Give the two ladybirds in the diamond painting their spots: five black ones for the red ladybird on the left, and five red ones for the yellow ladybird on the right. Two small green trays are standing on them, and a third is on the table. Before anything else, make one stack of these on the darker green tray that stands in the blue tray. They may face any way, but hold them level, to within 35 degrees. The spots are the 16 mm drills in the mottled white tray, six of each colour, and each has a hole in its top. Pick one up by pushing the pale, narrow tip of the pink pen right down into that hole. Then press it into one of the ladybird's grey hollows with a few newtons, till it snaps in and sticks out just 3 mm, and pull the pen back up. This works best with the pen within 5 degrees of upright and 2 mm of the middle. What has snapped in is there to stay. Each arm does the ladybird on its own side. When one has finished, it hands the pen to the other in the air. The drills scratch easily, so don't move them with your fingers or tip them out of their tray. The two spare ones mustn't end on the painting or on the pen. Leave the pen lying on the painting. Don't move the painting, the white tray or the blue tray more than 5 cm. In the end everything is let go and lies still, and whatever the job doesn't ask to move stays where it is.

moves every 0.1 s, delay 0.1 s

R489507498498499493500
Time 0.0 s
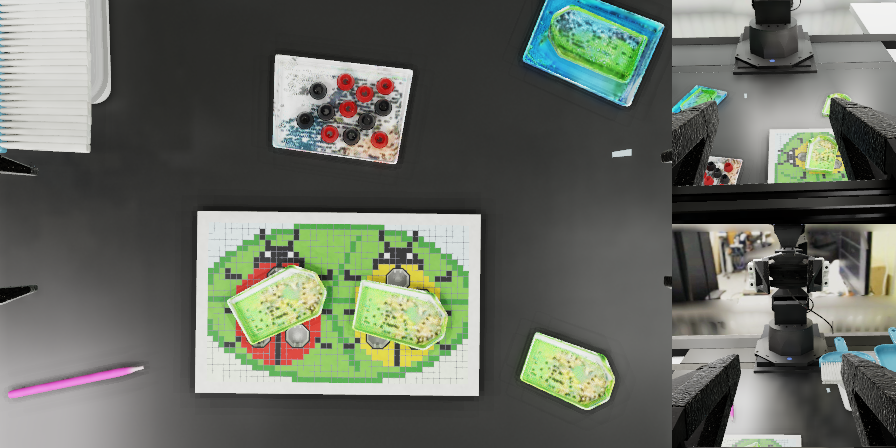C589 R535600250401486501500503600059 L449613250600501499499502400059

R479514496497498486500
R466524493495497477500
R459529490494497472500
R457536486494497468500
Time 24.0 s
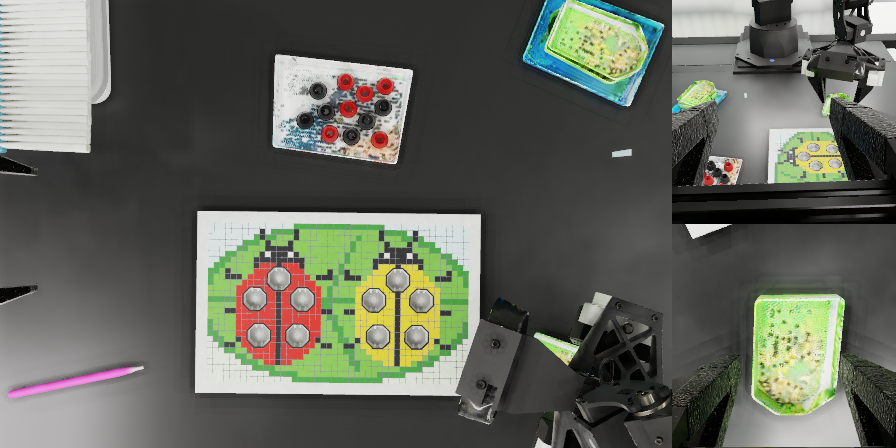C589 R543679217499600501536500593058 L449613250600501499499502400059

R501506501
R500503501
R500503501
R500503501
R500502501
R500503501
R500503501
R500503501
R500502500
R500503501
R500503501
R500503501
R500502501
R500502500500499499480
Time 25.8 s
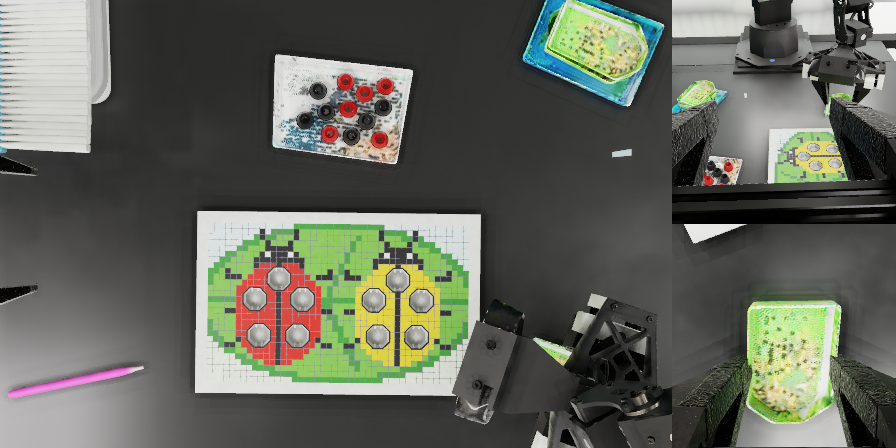C589 R542680217499600501536499593046 L449613250600501499499502400059

R500502502501500499493
R500491502
R500479502
R500463507
R496449512499500503490
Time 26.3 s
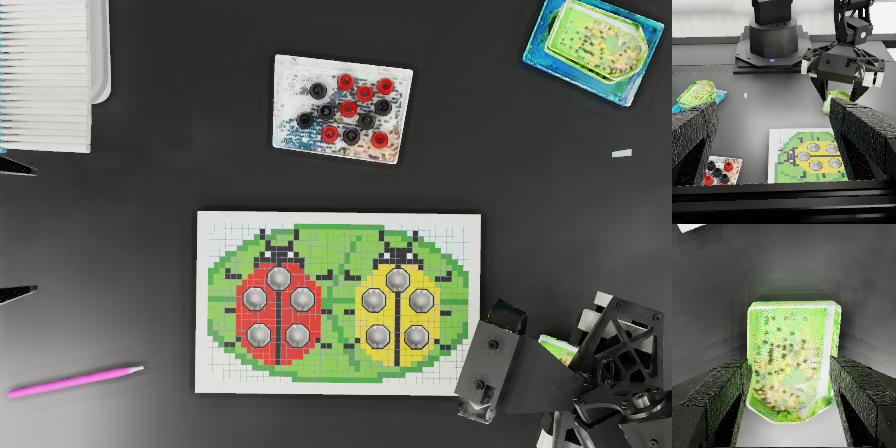C589 R544676218502600503535497594046 L449613250600501499499502400059

R497459535498501503490
R500474556499503502490
R504488570499504501490
R506495573500504501490
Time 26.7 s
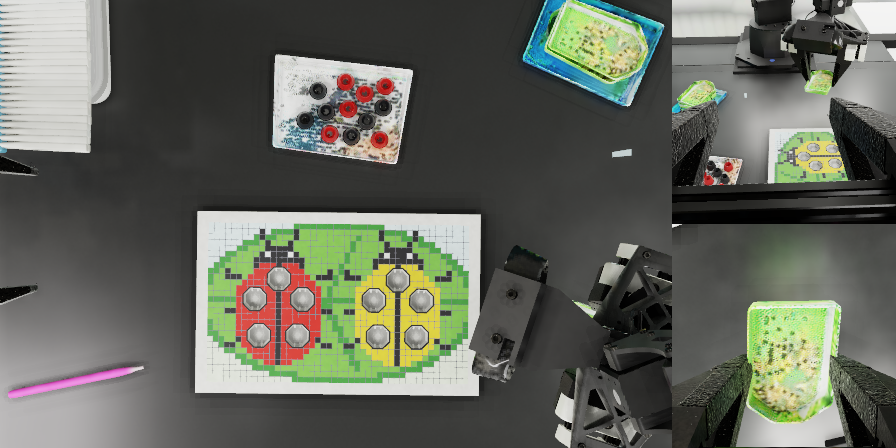C589 R544665234500600501536499593046 L449613250600501499499502400059

R507498572500504501490
R507499572500504500490
R508498572500504500490
R508499573500504500490
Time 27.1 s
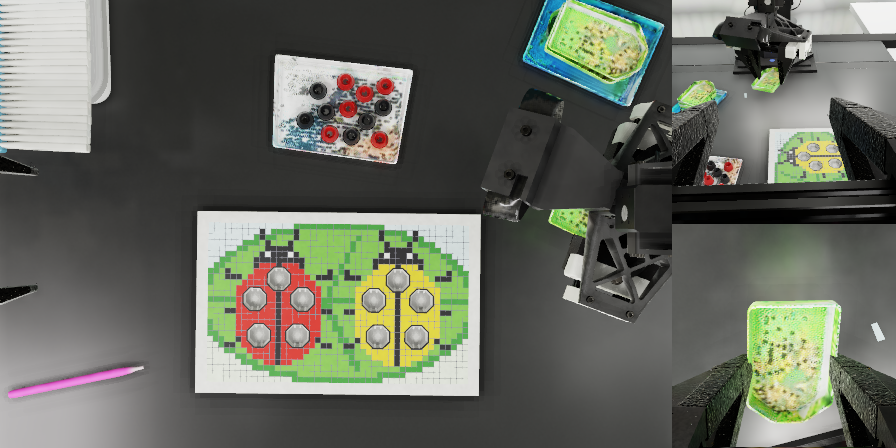C589 R546665259501600501539499592046 L449613250600501499499502400059

R508498571500504501490
R505498570500504501490
R502502560500503501490
R501506551
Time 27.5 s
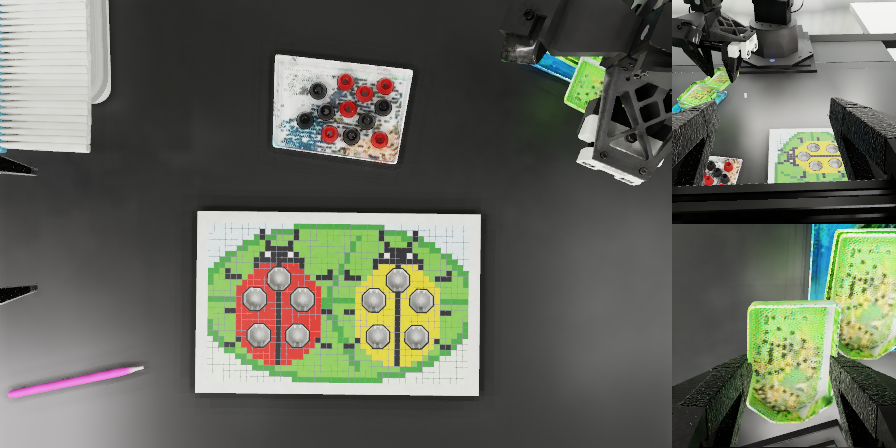C589 R550666282502600500542499591046 L449613250600501499499502400059

R499510532
R498513517
R496508507
R497504503
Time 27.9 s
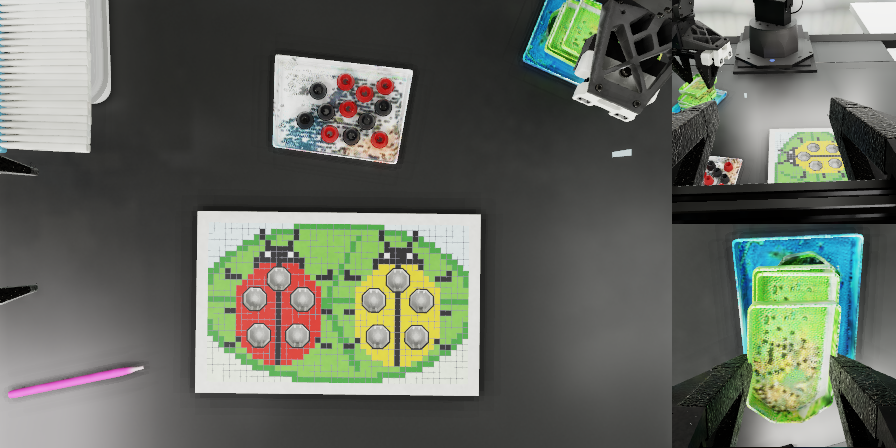C589 R550670289501600500543499590046 L449613250600501499499502400059

R499501502
hold
hold
hold
hold
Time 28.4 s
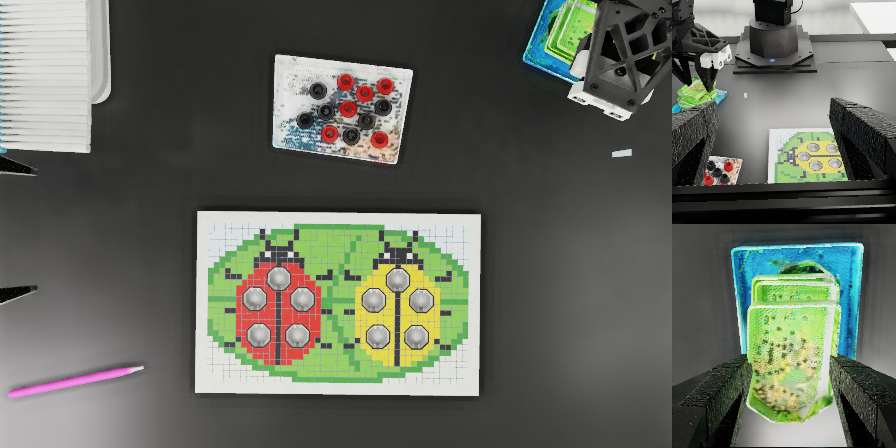C589 R549670289501600500542499591046 L449613250600501499499502400059

R499501504 L497506492496503504500
R498503506 L495512483491506508500
R497502506 L491520471486510514500
R497502504 L489526462484513518500
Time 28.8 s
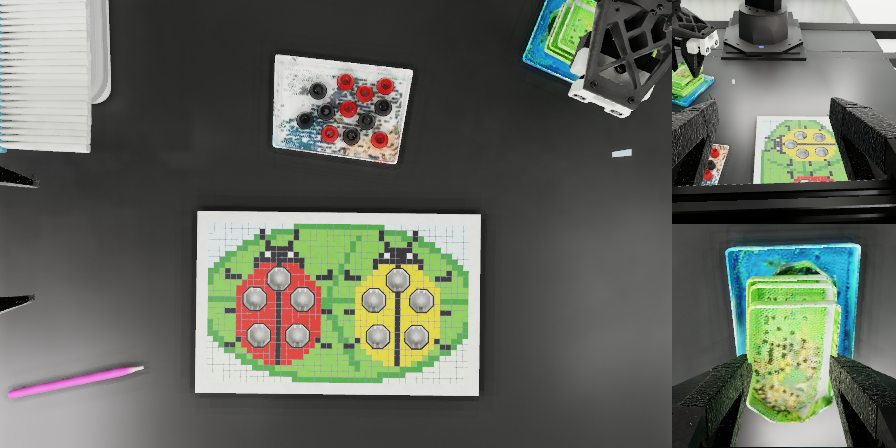C589 R550672290502600500543500591046 L448617246599509494495493400059

R496500503 L486529456483513523500
R497501502 L485529453484512526500
R497500502 L486526457488510525500
R498500502 L490519468495504519500
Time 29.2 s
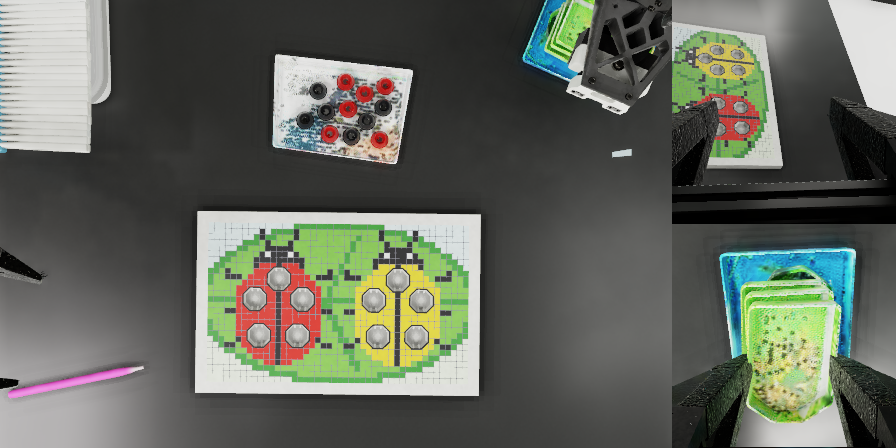C589 R550672291501600500543500590046 L442629231590535475487467406059

R498500502 L489523468499503521500
R498500501 L485534467505500524500
L481545467510498527500
R498500501501501501514 L480550477518494523500
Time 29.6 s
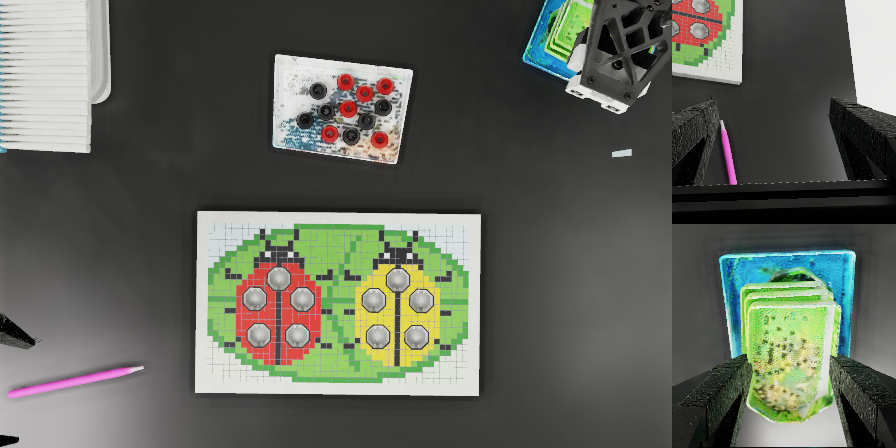C589 R550672291501600500543500590046 L436642220575562476500464407059

R498500501501501501514 L481553487522490518500
R499492501500500500511 L484545493524491509500
R500484500 L487537496524494503500
R500477501508500504500 L492523497520497499500
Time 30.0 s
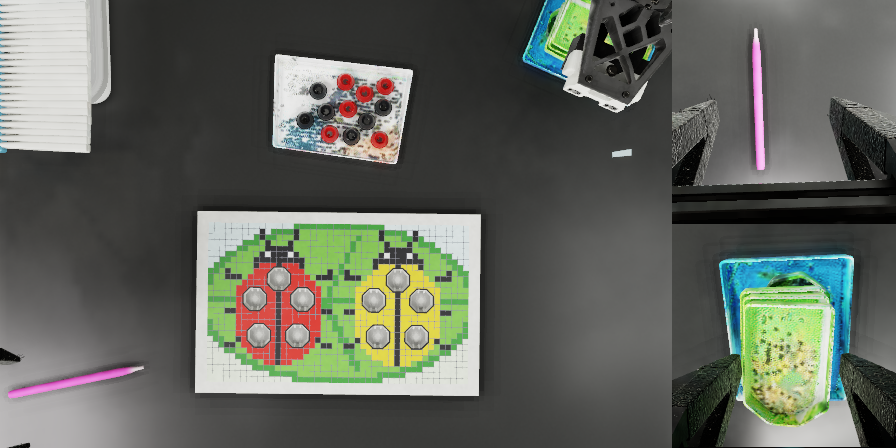C589 R549671291502600500543500590058 L429660217563578504518490402059

R499473502517499509500 L495515498515499497500
R499470501523498515500 L499505498508500497500
R499469499526497518500 L501499497503501497500
R499467498526497522500 L502496497
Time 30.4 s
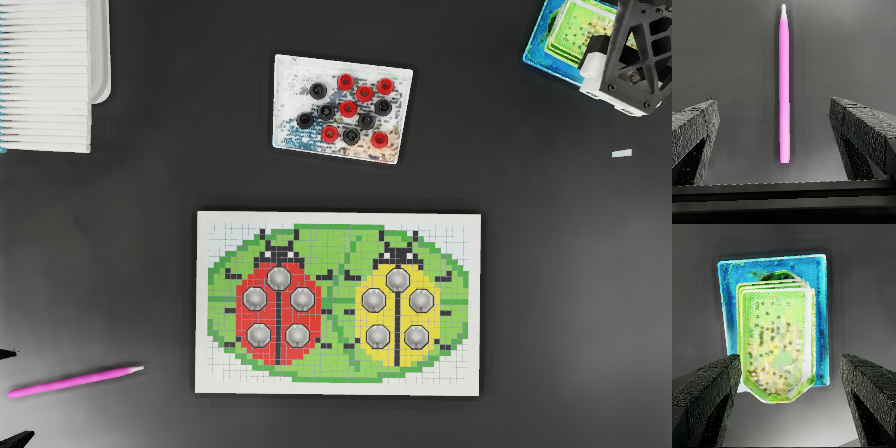C589 R549661292486596523545485588058 L427665217563576515519504402059

R498467496525496524500 L502496497
R497467492521494526500 L502496497
R496469488519492527500 L501496497
R494471481516489529500 L501496498
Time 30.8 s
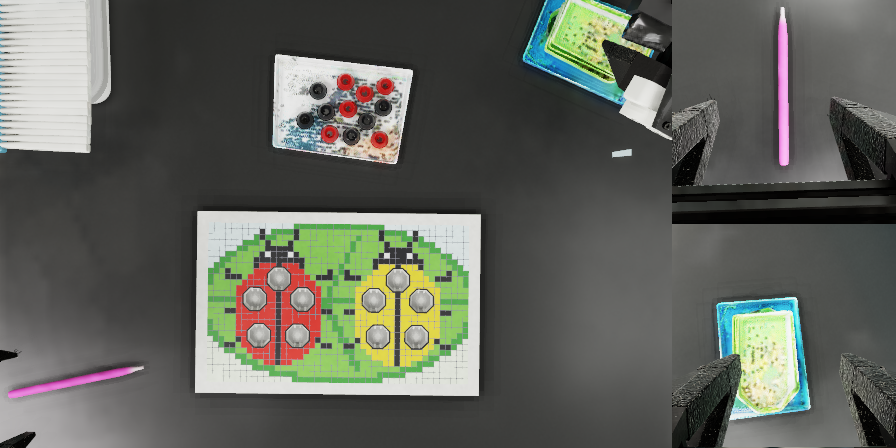C589 R548649290456577546548477585058 L427665217564575515519503402059

R492475474513486529500 L501497499
R489481464508482528500 L501498500
R488486457505479526500
R486490450500476523500
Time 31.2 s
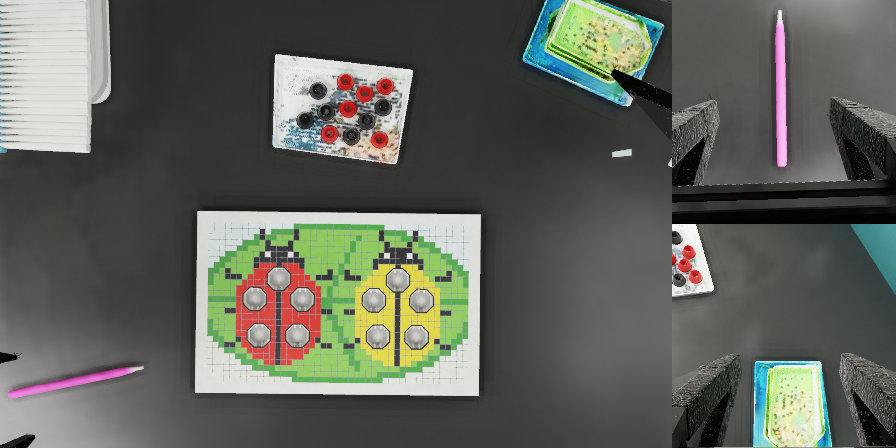C589 R545640280424549543540484590058 L428664217565575515518503402059

R485493445497473520500
R487495448493475513500
R489496452490477508500
R493499463492481503500
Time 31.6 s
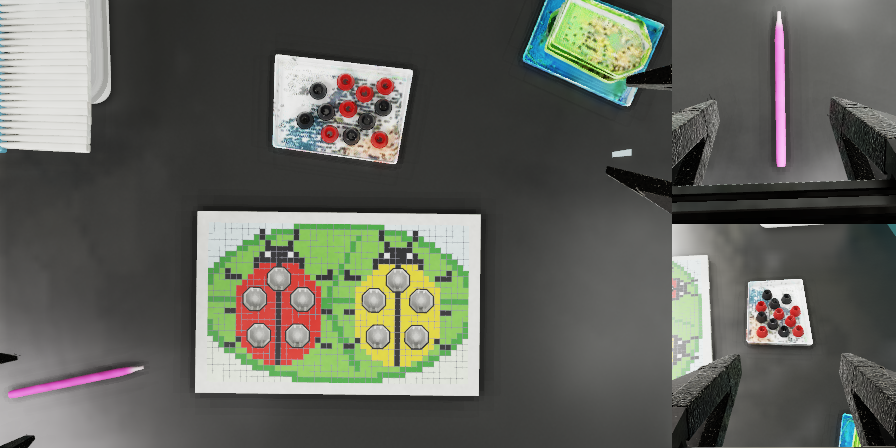C589 R540636263407533516516496599058 L428664217565575514518503402059

R496501473495484499500
R499504486499490497500
R499505494501495497500
R498502498501498498500
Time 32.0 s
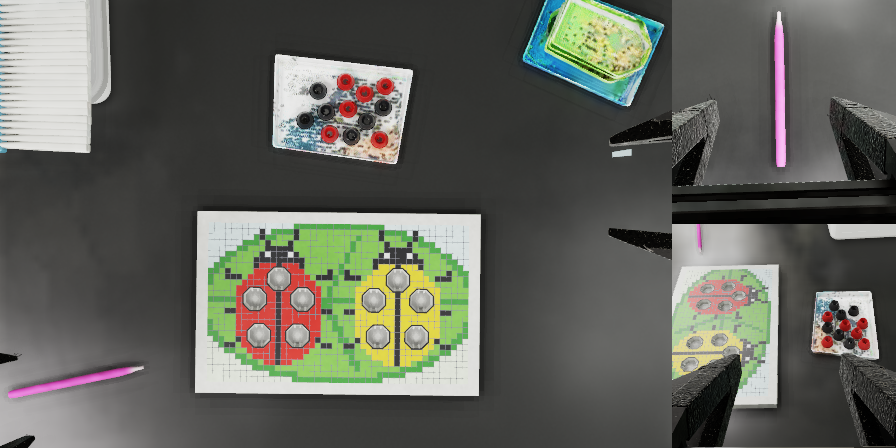C589 R540636256406533502503501600058 L428664217565575514518503402059

R498502499
R498501500
R498501500
hold
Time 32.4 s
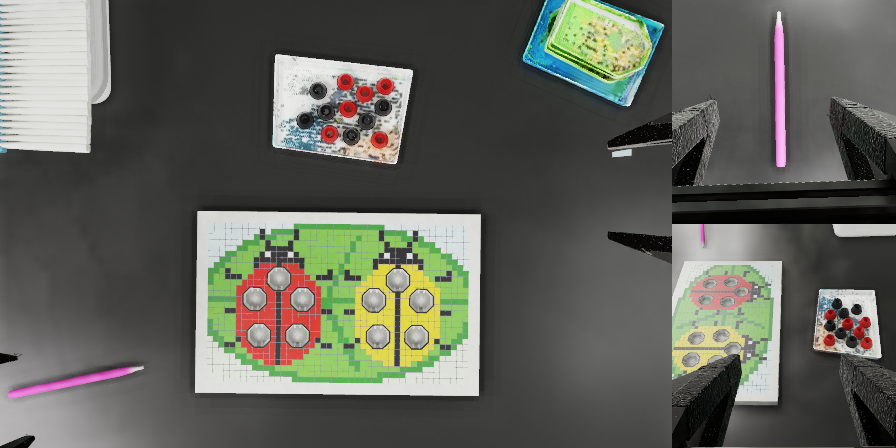C589 R539637256406534502502501600058 L428664217565575514518503402059

hold
hold
hold
hold
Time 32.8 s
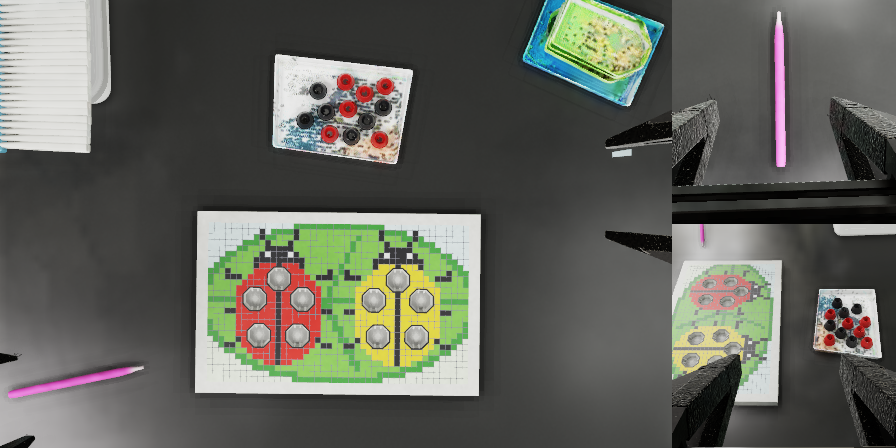C589 R539637256406534502502501600058 L428664217565575514518503402059

L503504500501501495487
L507508500502501489487
L511516502504502486492
L513522505506502485500
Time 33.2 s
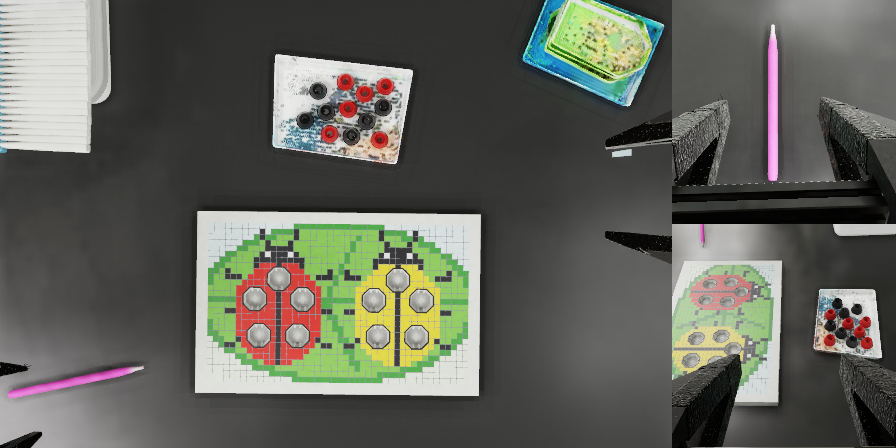C589 R539637256406534502502501600058 L430666216572567515520500402047

L515524506506502487500
L515523506506503489500
L513520507505502493500
L511517508504501495500
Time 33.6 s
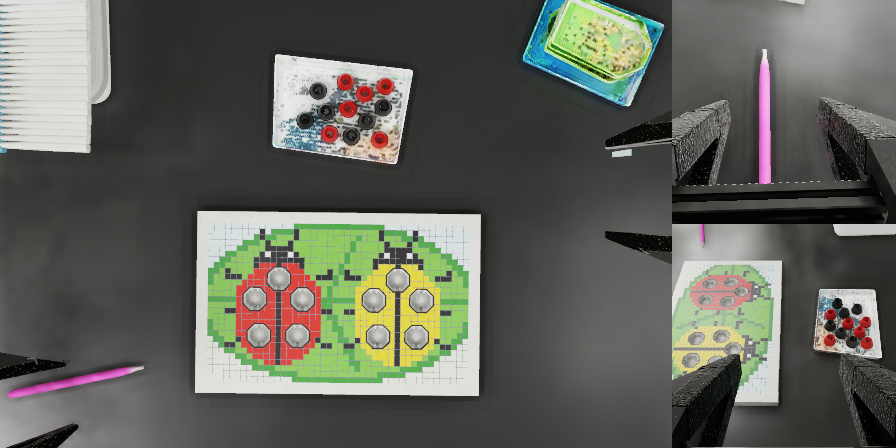C589 R539637256406534502502501600058 L436674216581556515518501402047

L508514509503500497500
L506511509
L503510509
L501509508
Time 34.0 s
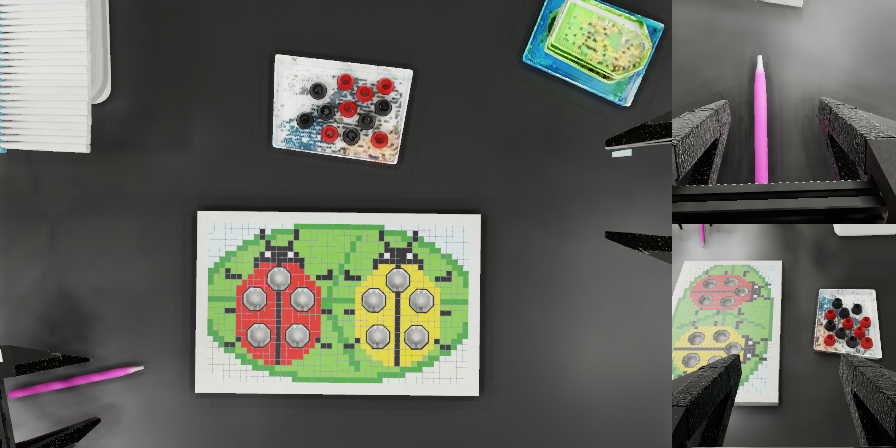C589 R539637256406534502502501600058 L439678216583554515517502401047

L500509508
L500509508
L500508508
L500507507
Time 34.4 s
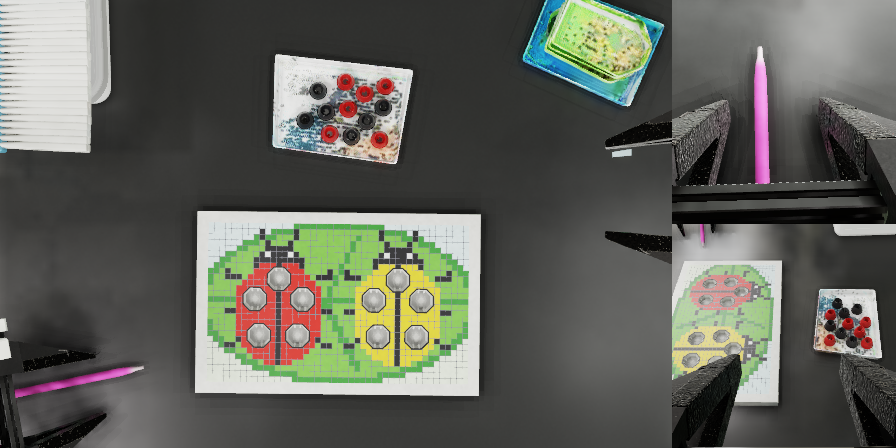C589 R539637256406534502502501600058 L439681216584553515516502401047

L499509507
L498510508
L497509507500498503500
L496509508501498503500
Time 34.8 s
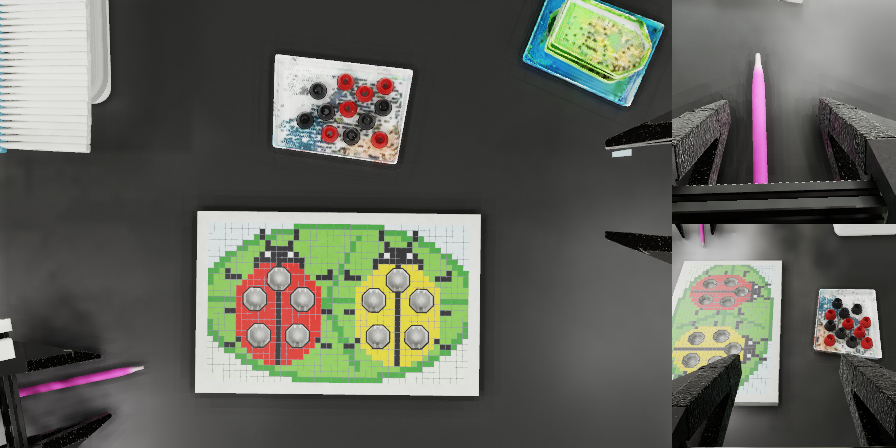C589 R539637256406534502502501600058 L440681216585550515516502401047

L496509508501498504500
L495510508501498504500
L495510508501497504500
L496509508500497504500
L496509508500498504500
L496509508501498504500
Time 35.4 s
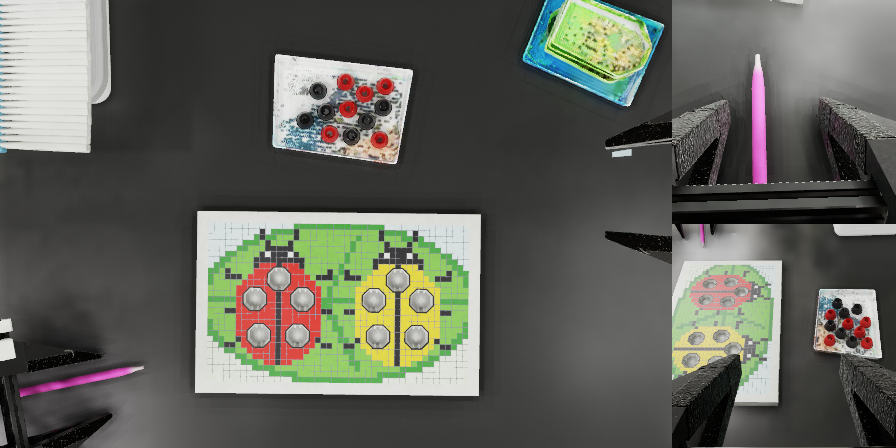C589 R539637256406534502502501600058 L440681216585550515516502401047

L495510508501498504500
L495509508501498504500
L495510508501498504500
L495509508501498504500
L495509508501498504500
L495505508501498504500
L495501508501498504500
L495502508500498503500
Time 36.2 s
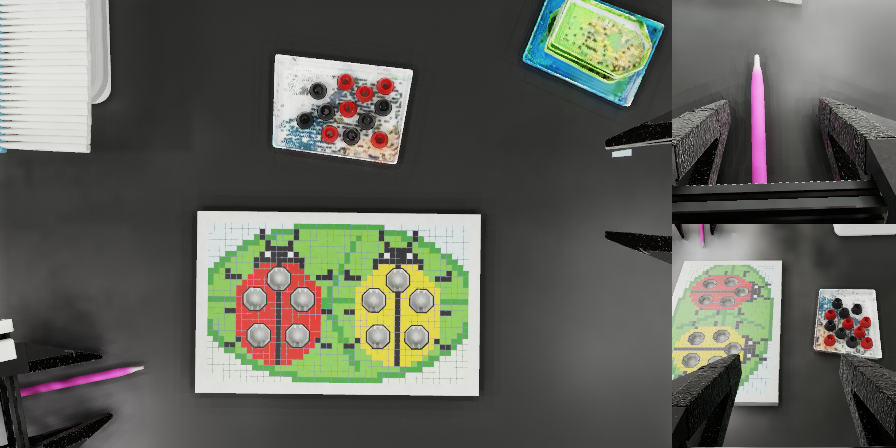C589 R539637256406534502502501600058 L440681216584551515516503401047

L496502508500498502500
L497503508501498502460
L497502507501498502460
L497503507500498502467
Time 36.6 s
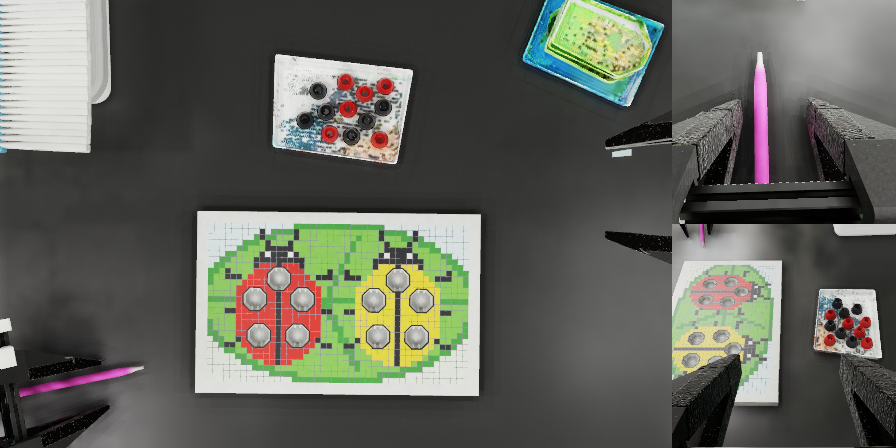C589 R539637256406534502502501600058 L440681217584552516517503401013

L496503506500499501488
L497502505501499501495
L497502505501500501495
L497502506501500501495
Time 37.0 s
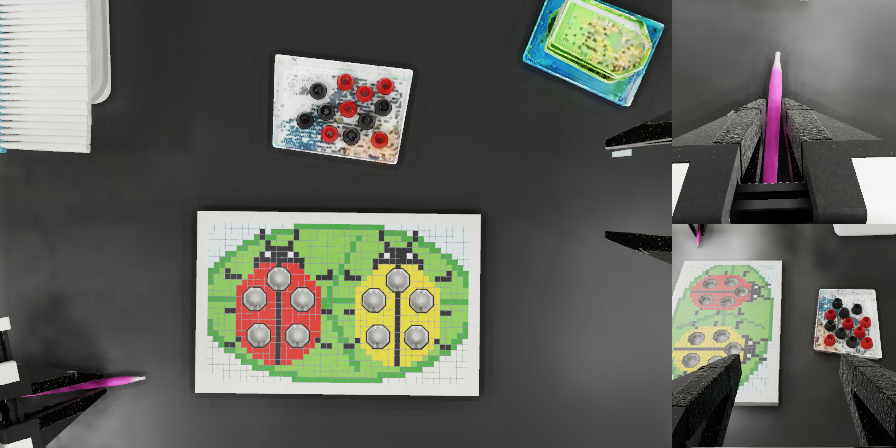C589 R539637256406534502502501600058 L440681217584552516518502402007

L498490505
L498479505
L507466510495494505495
L515460517489489509495
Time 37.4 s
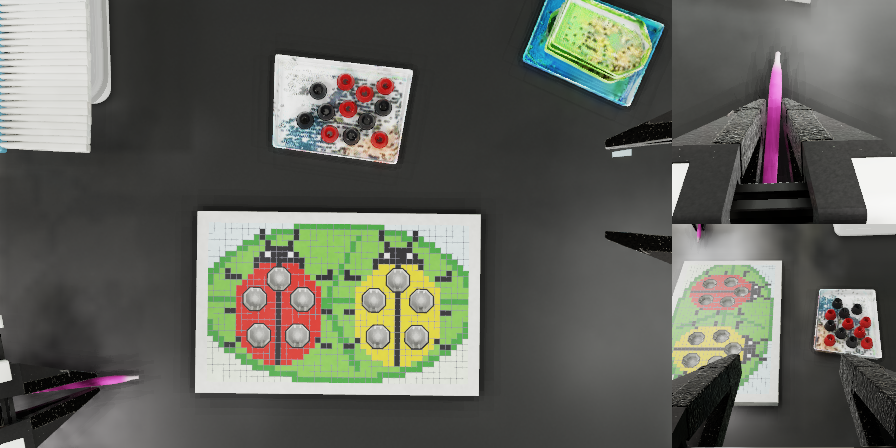C589 R539637256406534502502501600058 L439676218581556516517503401007

L524464525481483514495
L529470525477480515495
L532474525475479516495
L533476524475479516495
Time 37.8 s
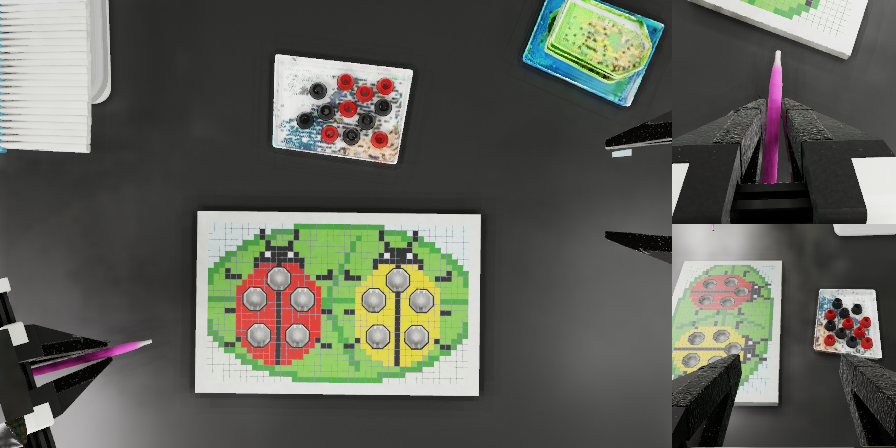C589 R539637256406534502502501600058 L446666227564575517537489408007

L534476524475478516495
L534475523474477516495
L534475523474477516495
L534477523474478517495
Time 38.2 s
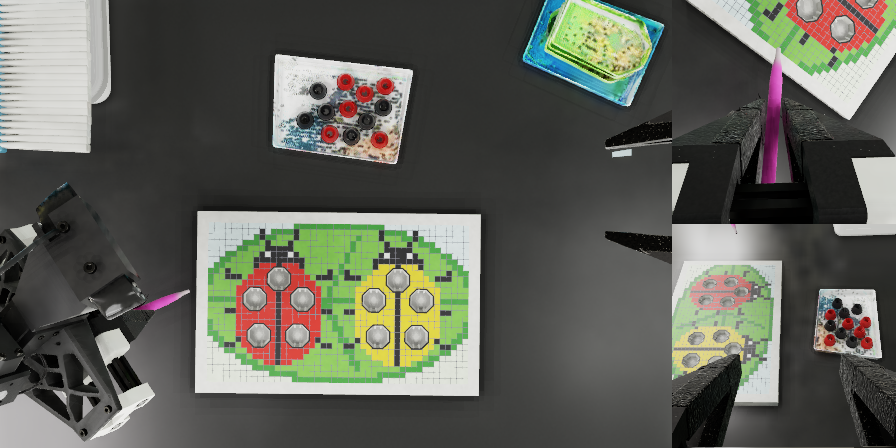C589 R539637256406534502502501600058 L456659236543590507562477425007

L536480524475479517495
L537482526476480517495
L540489530476480517495
L544494533477481517495
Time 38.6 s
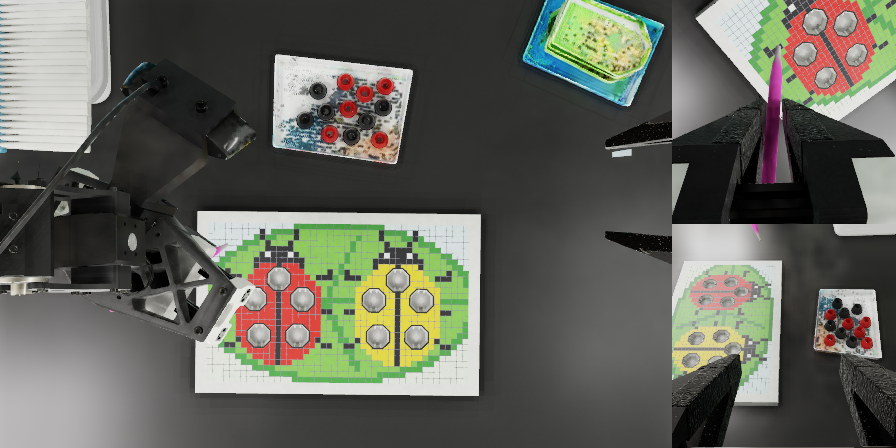C589 R539637256406534502502501600058 L468655246521597488584476451007

L547499538477481516495
L548502539478481516495
L548503540478482516495
L548502540478482516495
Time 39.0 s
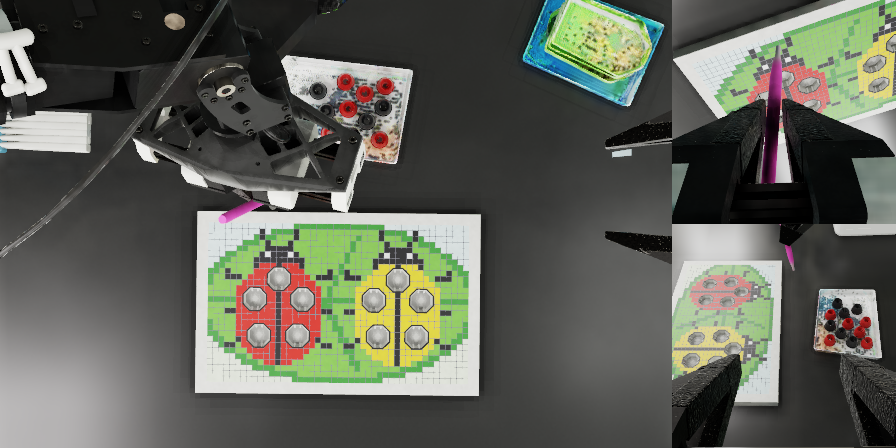C589 R539637256406534502502501600058 L483659260504594465597487477007

L542505535481484513495
L536506530484486510495
L524508519490492505495
L514508509495496501495
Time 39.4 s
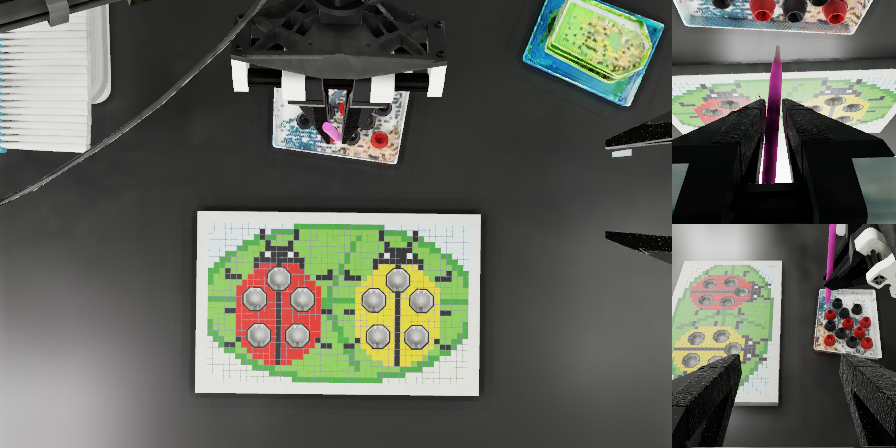C589 R539637256406534502502501600058 L494665271497585447600501496007

L508501503
L507493501500499497495
L506491500500500497495
L506491501501500497495
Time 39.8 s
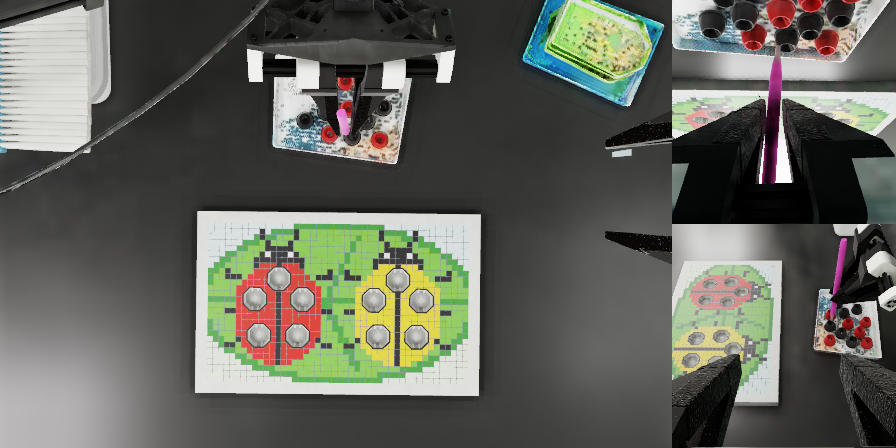C589 R539637256406534502502501600058 L495668271497584446600502497007

L505491501501500497495
L505491500
L504491501
L503492500
L502493500
L502494500
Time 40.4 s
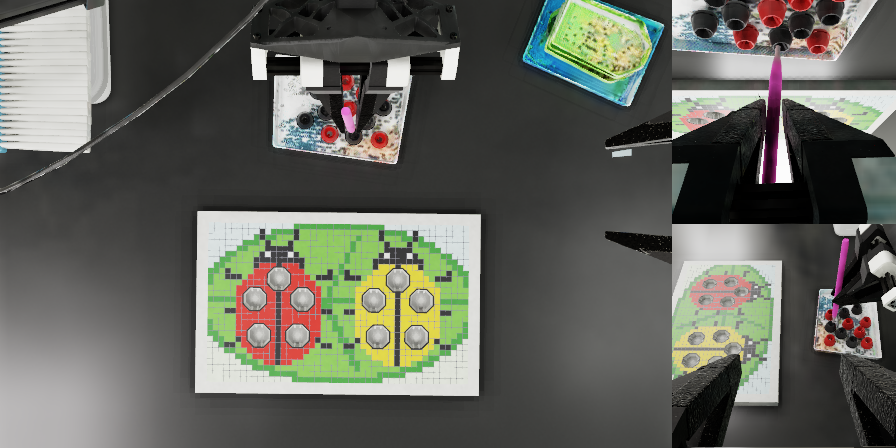C589 R539637256406534502502501600058 L496667272498584446600501497007

L501495500
L501495500
L500496500
L500497500
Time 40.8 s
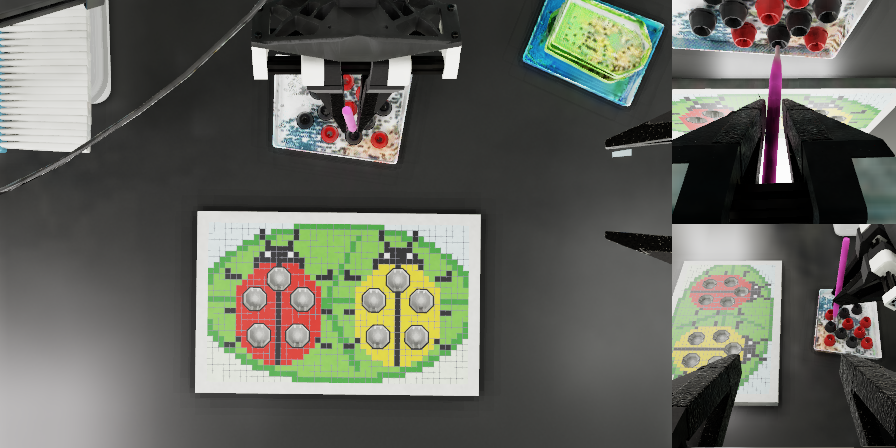C589 R539637256406534502502501600058 L496666272498584446600500497007

L500497500
hold
hold
hold
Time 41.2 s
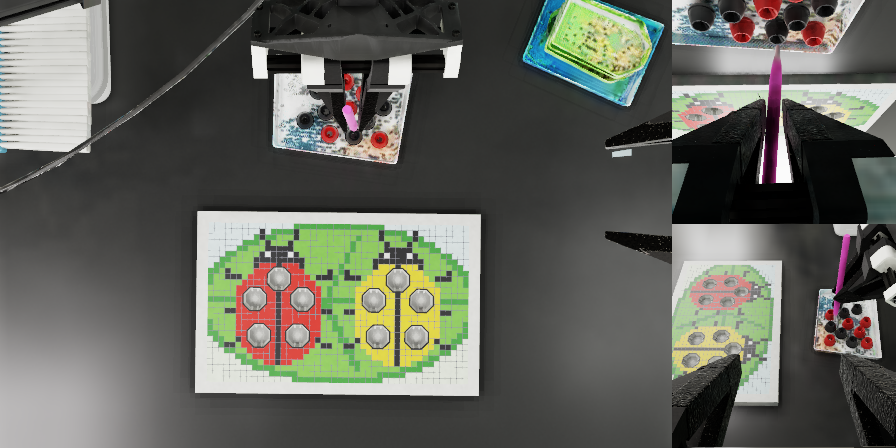C589 R539637256406534502502501600058 L497666272499584446600500497007

L500501498499500503495
L501501497499500506495
L502504497500500507495
L501510496500501508495
L500511496500501506495
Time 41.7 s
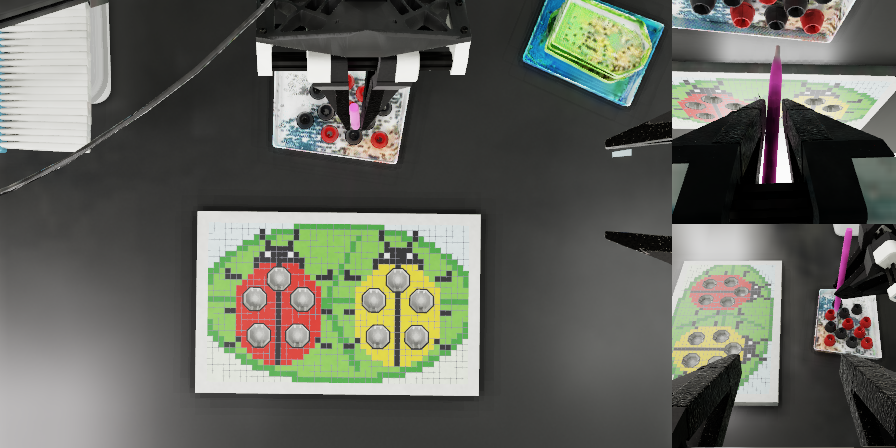C589 R539637256406534502502501600058 L497663271495584446600504497007

L499511498499500504495
L499511499
L499510500
L499510500
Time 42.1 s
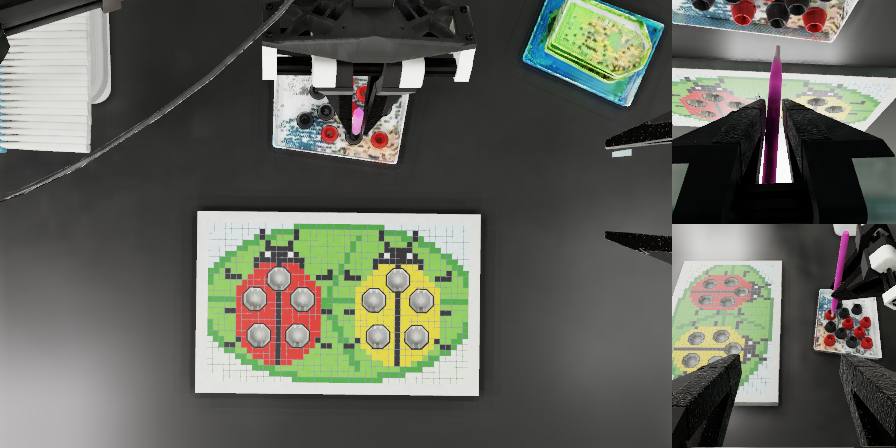C589 R539637256406534502502501600058 L497664271493584446600506497007

L499507500
L500504500
hold
hold
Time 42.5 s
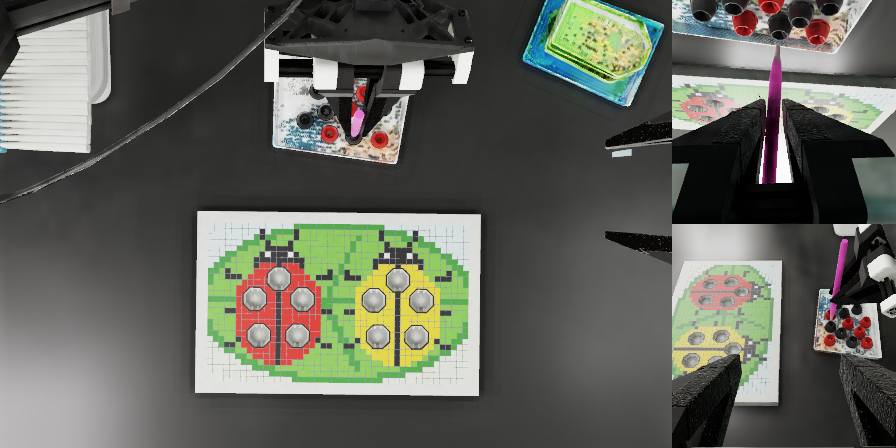C589 R539637256406534502502501600058 L497666271492583445600508497007

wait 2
L500502500
L500503500
L500505500
L500508500
L499509500
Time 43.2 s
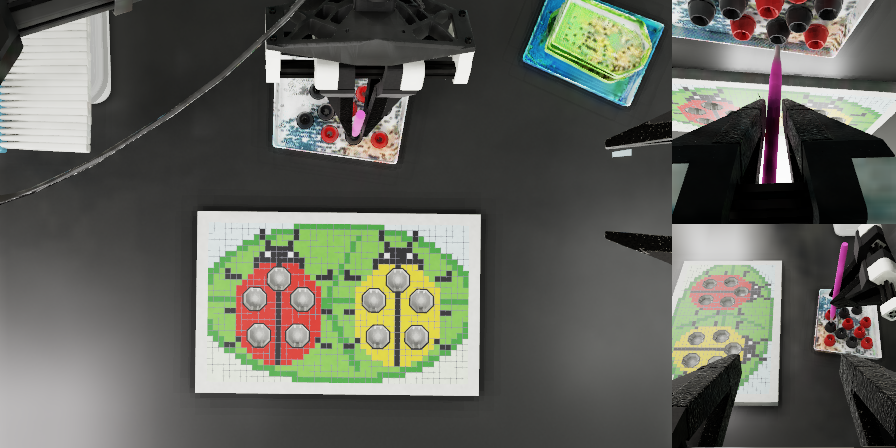C589 R539637256406534502502501600058 L498667271492583446600508498007

L499509499500501501495
L498509499
L498509499
L498506499
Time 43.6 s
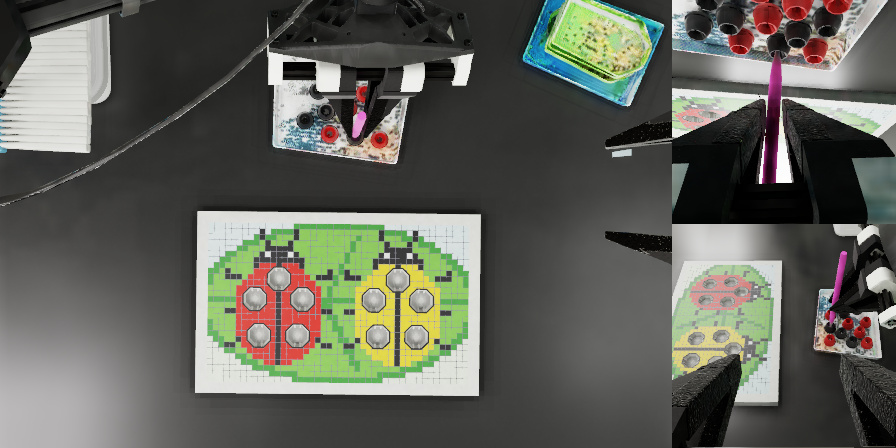C589 R539637256406534502502501600058 L498669271492583445600509498007

L498505499
L498503499
L498503499
L498503499
L498503499
L498502499
